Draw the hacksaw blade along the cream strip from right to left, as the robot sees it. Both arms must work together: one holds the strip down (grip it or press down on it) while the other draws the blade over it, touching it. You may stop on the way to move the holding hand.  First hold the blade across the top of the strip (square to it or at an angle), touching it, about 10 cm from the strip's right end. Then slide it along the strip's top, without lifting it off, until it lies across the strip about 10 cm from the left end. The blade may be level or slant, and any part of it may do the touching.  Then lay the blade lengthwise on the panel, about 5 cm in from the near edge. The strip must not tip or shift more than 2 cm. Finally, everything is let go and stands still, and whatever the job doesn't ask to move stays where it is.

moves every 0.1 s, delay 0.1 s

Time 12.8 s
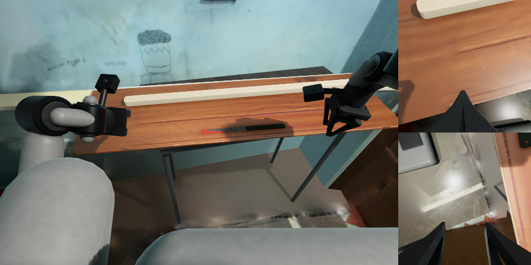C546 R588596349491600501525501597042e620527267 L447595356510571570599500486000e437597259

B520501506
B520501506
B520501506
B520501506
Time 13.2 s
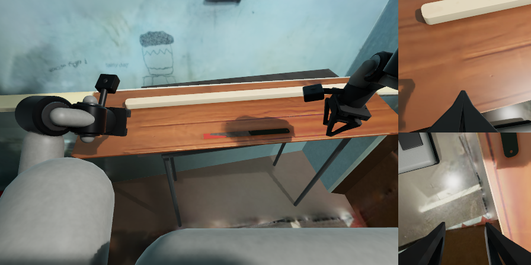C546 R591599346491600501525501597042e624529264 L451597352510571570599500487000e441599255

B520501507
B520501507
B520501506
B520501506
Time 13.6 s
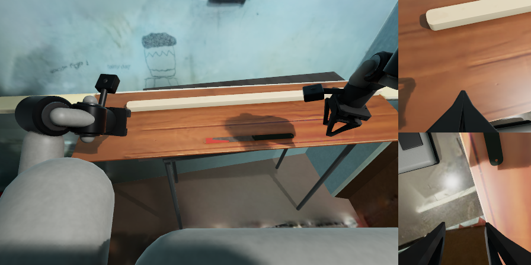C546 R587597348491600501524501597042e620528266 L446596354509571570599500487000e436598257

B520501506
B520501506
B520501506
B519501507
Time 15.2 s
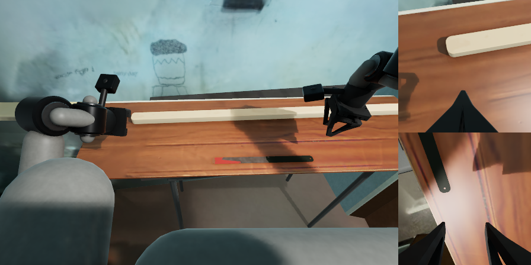C545 R588596347491600501525501597042e620527265 L447595354510571570599500486000e437597257

B520501506
B520501506
B520501506
B515501505
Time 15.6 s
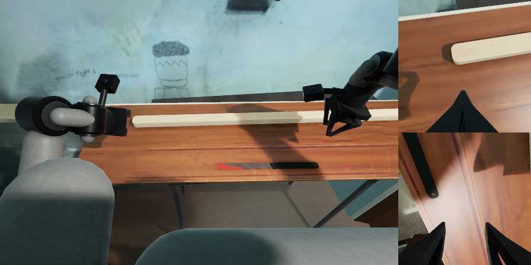C546 R587599346491600501525501597042e620529264 L446597353510571570599500487000e436599255

B510500503
B505500501
hold
hold
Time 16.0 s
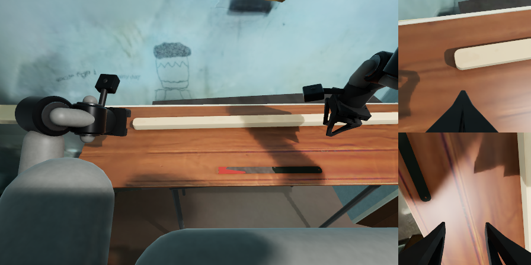C545 R587596348491600501525501597042e620526266 L447594355510571570599500486000e436596258

hold
R493500498500499500500 L500499501
R487501496501498500500 L500500502
R476504492501497499500 L501501504499501500500
R466507489501496499500 L502501506498502501500
R467507490501496499500 L501501505498502501500
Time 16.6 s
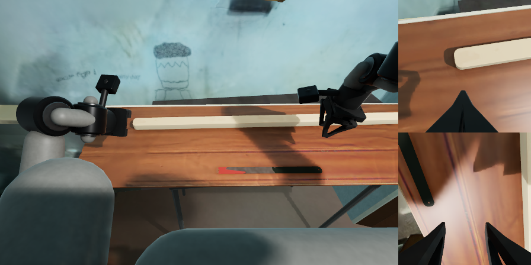C545 R580597346492600502522499597042e619528267 L447595356511572569599499485000e436596259

R468505491502496499500 L501499506499502501500
R467505491502497499500e494503511 L502502507498503501500
R462506489501496500500e492503513 L503503508497503501500
R463502492502495499500 L502501510497503502500
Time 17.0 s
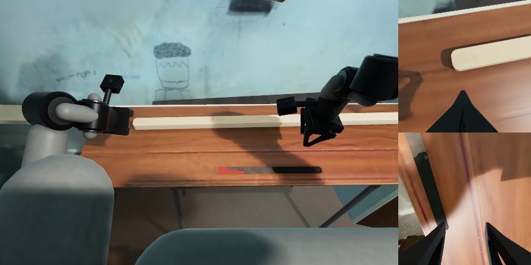C545 R568601341493600502518499598042e617531271 L447596358511574566598500482000e433593261

R463501494504495499500 L503501511497504502500
R460505489502495500500 L502501511497504502500
R461506488502495499500 L502501511498503502500e496491510
R462503490502495499500e484501521 L502501511498503502500e497491511
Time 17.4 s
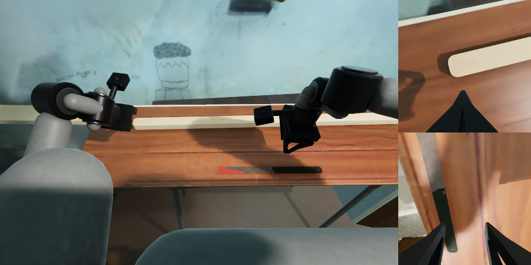C545 R552603337495600506511494599042e613535279 L449598362512577562597503478000e430589265

R461502490502495500500e483499523 L504502510497504501500
R463502492503496499500 L503502509497504501500
R464505491502496499500 L501501508498503502500
R464505490501496499500 L501500508499502502500
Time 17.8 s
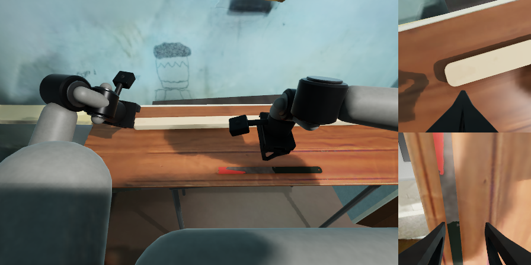C545 R539605333496600508505492600042e607537286 L450599365514580559596503473000e429586268

R478502495 L501500506
R481501496502498499500 L500499505499501500500
R483503495502498499500e486498513 L501500504
R480504493e485498513 L501500504499502501500
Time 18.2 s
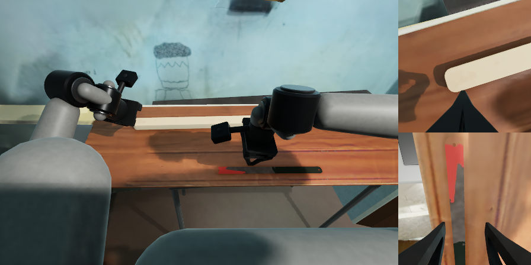C545 R529606331496599510502490599042e600539293 L450600366514581557596503472000e428584270

R483501495501498499500 L501500503
R488501496 L499499503
R491502494500498499500 L500499503
R493502496 L500500503
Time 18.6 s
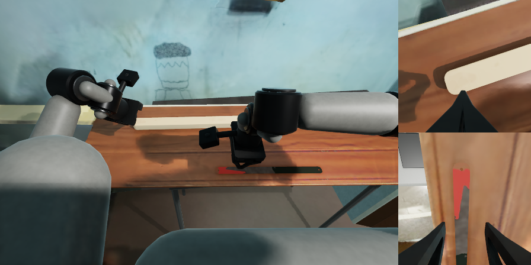C545 R525606330496599511500489599042e597540296 L450600367514581557596504471000e427583271

R494502496 L500500503
R493502497 L500499503499501500500
R493503496 L501499502
R494502496500499499500e493496505 L500499502
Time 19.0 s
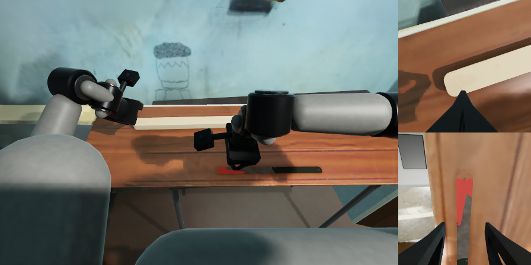C545 R522606329497599512499488599042e595540297 L450600368514581556596504471000e427582271

R497502497e496494503
R499500498
hold
R499500498
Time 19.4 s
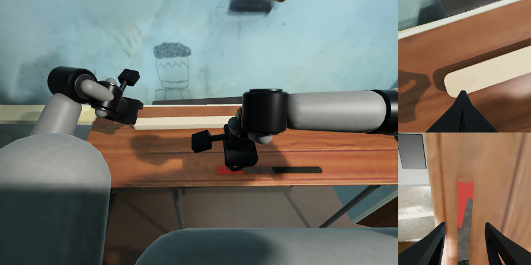C545 R522607329497599512499488599042e593540298 L451600368514582556595504470000e427582271

R499500498
R499500498
R499501498
R499501498
R499500498
R499500498
R499501498
R499501498
R500501498
R500501497
R500501498
R500501498
R500500497
R500500498
R500501498
R500501498
R500501497
R500501497
R500501498
R500501497
R500501497
R499504498 L500500502
R499506498 L501502504
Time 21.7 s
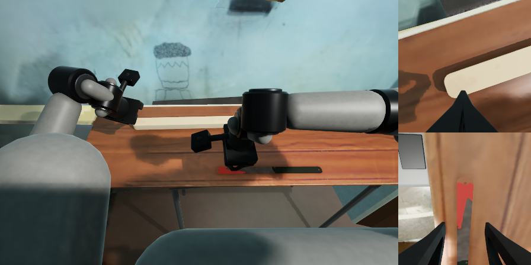C545 R521607329497599512499488599042e593540298 L451600368514582556595504470000e426581272

R499506498 L501502503
R498507498499501500500 L501501503
R498509498 L501502504
R498508498 L501502503
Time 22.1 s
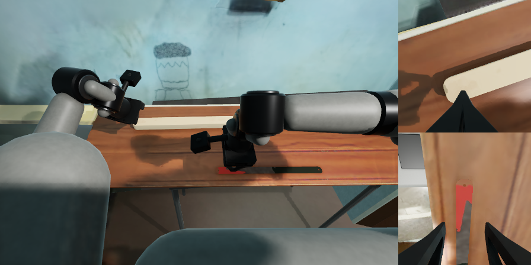C545 R520609329497599512499488599042e593541299 L451602370514582556595504470000e426581272

R500507499e498498501 L501502503
R500508499499501500500e498498501 L501502504
R499505499 L501501503
R498504500 L501501503500500501500
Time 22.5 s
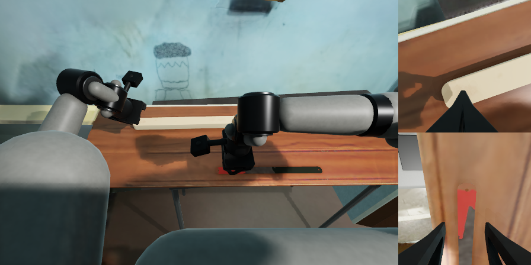C545 R521612329498599511501489599042e592542299 L451603371514582556595504470000e426580273

R497506499500500501500 L501502504
R498506499 L501501503
R499507498e497498502 L500501503
R499507499e497496502 L501502504
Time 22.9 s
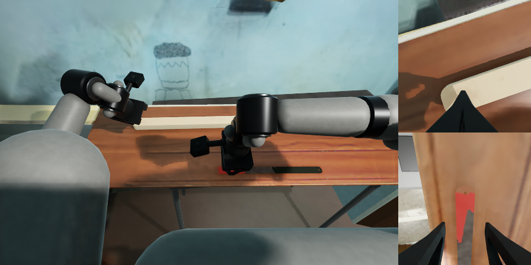C545 R520614330497599512501488599042e592542299 L452604372513582556595505470000e427580273

R500505499 L502502503
R498503500
R499504498 L500498501
R499505498
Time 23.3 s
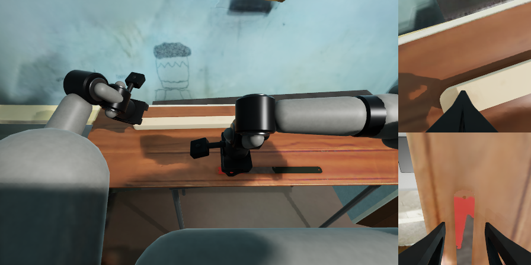C545 R520615330497599512501488599042e591542299 L452605373513582556595505470000e427580274

R500505498
R499504498e496494502
R499505498e496492503
R500503499
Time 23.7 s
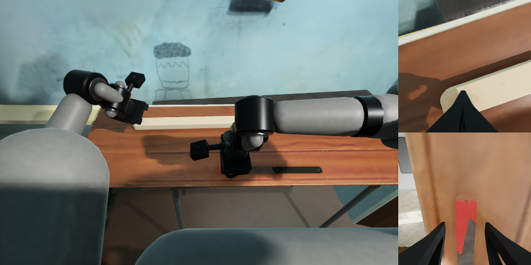C545 R520618330497599511501489599042e591542300 L452605373514582556595505470000e427580274

R499501501
R499503498
R499504498
R499505497
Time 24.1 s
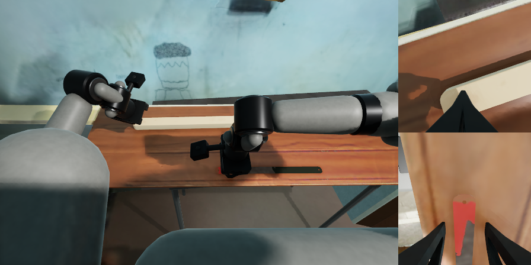C545 R520618331497599512501488599042e590541300 L452605373514582556595505470000e427580274

R500500500 L500500500
hold
hold
hold
R500502499
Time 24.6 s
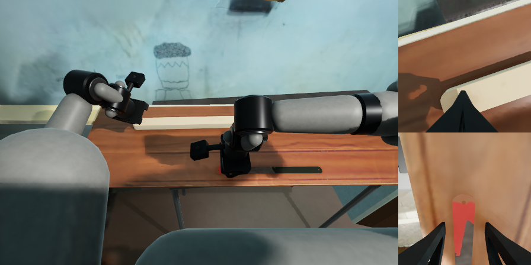C545 R520618331497599512501488599042e590540300 L452605373514582556595505470000e427580274

R500504499
R500504499
R500503499
R500502499
R500502499
R500503499
R500503499
R500502499
R500502499
R500501499500500500494 L500502500
R500499499500500500494 L500505500
R500498500 L500506500
R500498500500500500493 L500506500
R500500499500500500493 L500506500
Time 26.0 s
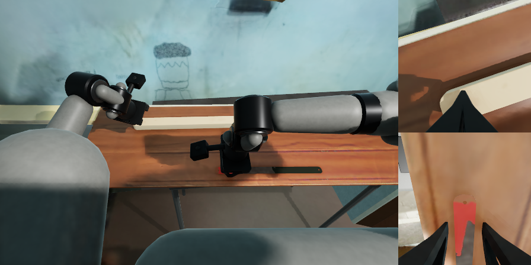C545 R520618330497599511501489599033e590540300 L452606374513581556595505470000e426580274

R500500499500500500490e498492501 L500504499
R500501499500500500494e497490501 L500504498
R500501501501500500491 L500504498
R500501500500500500494 L500504498
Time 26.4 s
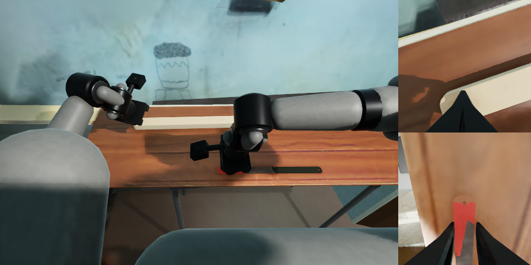C545 R520618330497599511501489599020e590538300 L452606374513581557595505470000e426580273

R500501500500500500490 L500504498
R500500499500500500492 L500504498
R500501499500500500483e498493501 L500504498
R501501499500500500483e498492501 L500504498
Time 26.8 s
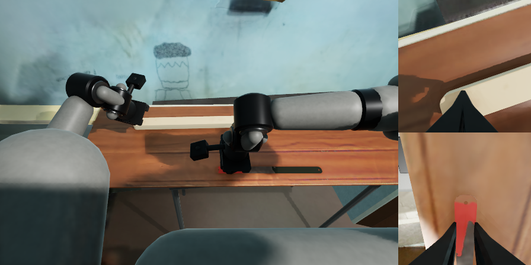C545 R520618331497599512501488599019e589537300 L452606374513581557595505470000e426580273

R500501499500500500483 L500504498
L500504498
L500504498
L500504498
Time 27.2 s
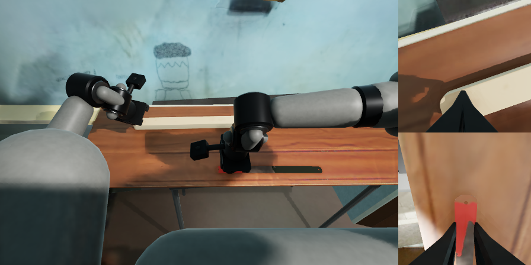C545 R520618331497599513501487599019e589535300 L452606374513581557595505470000e426580273

L500504498
L500504498
L500504498
L500504498
L500504498
L500504498
L500504498
R502494498 L500504498
R504487497 L500504498
R512475498500499499490 L500504498
R521465501501498499490 L500504498
R532469505502496499490e518448475 L500504498
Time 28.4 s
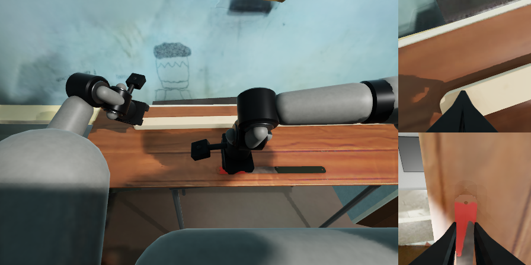C545 R523611329496599511499489599019e592529297 L452606374514581557595505470000e426580273

R537479505502494498490e518451469 L500504498
R534484507502495498490 L500504498
R531487508503494499490 L500504498
R534492505502492499490 L500504498
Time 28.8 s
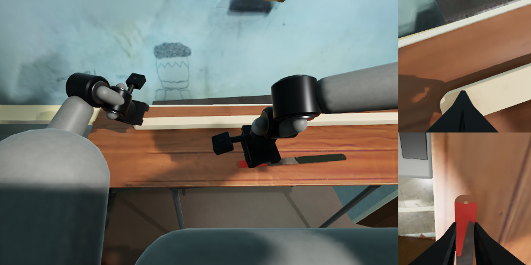C545 R535607329496599510489490599019e598515287 L452606374514581557595505470000e426580273

R539493505502492498490 L500504498
R539491508502492498490 L500504498
R540491507502492498490 L500504498
R541492507502493498490 L500504498
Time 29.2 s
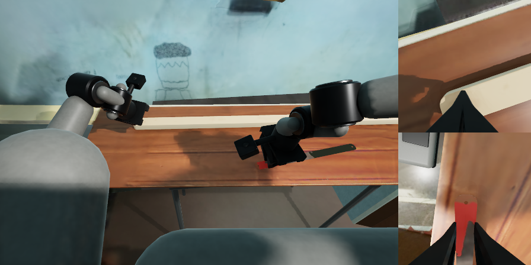C545 R549607329496600509476490597019e603508275 L452606374514581557595505470000e426580273

R541492506502493498490 L500504498
R541493507502493498490 L500504498
R540493506502493497490 L500504498
R540493505502493497490 L500504498
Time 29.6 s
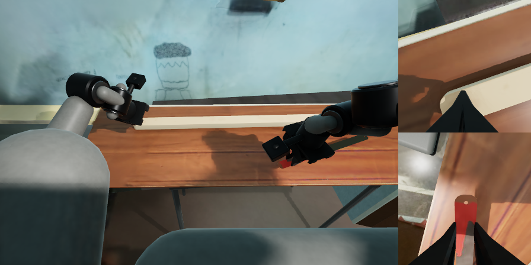C545 R565607330497600509463490592019e607505264 L452606374514581557595505470000e426580273

R540493504501492498490 L500504498
R541493505501492498490 L500504498
R541494504502492498490 L500504498
R540494503502492498490 L500504498
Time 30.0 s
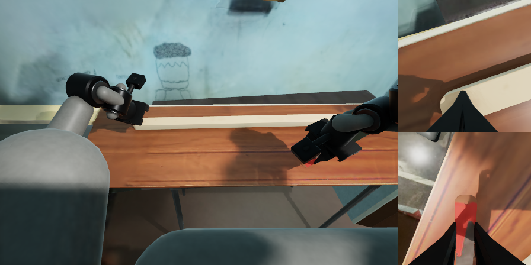C545 R578606331497600509453490588019e609505259 L452606374514581557595505470000e426580273

R541495503501493497490 L500504498
R540495504501493497490 L500504498
R539495504501492498490 L500504498
R538494504502492499490 L500504498
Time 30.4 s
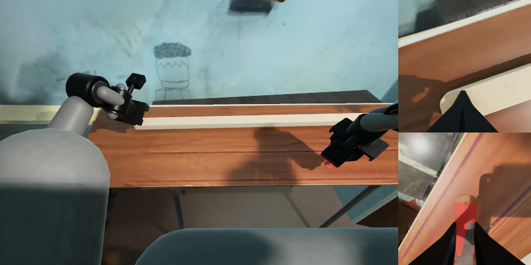C545 R593606331498600508442492581019e610505256 L452606374514581557595505470000e426580273

R539494504502492498490e505504496 L500504498
R539495504501492498490 L500504498
R539497502500492498490 L500504498
R540498500500492498490 L500504498
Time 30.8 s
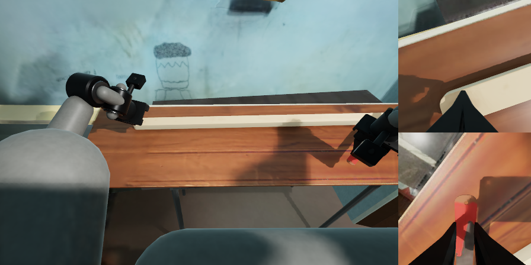C545 R608606332499600509433493574019e611506256 L452606374514581557595505470000e426580273

R537496504501492498490 L500504498
R535496504501492498490 L500504498
R519497503501495499490 L500504498
R514500503500496500490 L500504498
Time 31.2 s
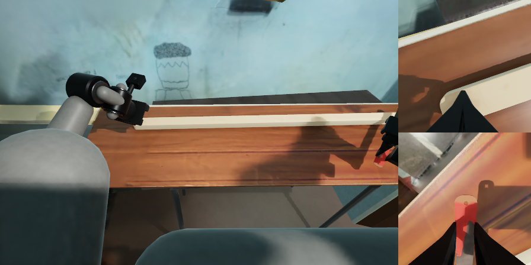C545 R622606332500600509427494568019e612508259 L452606374514581557595505470000e426580273

R515501504500495500490 L500504498
R519502505500496499490 L500504498
R513501503500496499490 L500504498
R507499503500497499490 L499504498
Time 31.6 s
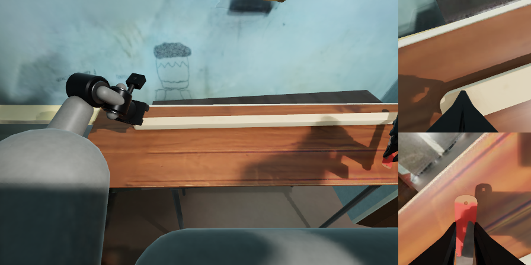C545 R628608332499600508423494563019e612511263 L452606374514581557595505470000e426580273

R504500503 L500504498
R505501504500498500490 L500504498
R505503504 L500504498
R503500504 L500504498
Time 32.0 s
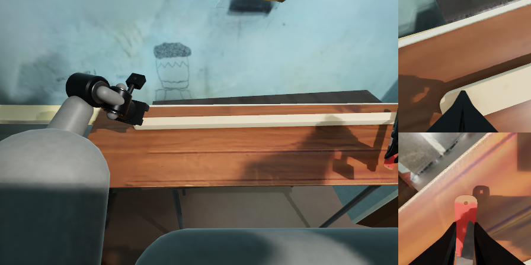C545 R630609333499600507422494562019e612512265 L452606374514581557595505470000e426579273

R501501503499499501490 L500504498
R501501504498499502490 L500504498
R501502503498499502490 L500504498
R500501503497499502490 L500504498
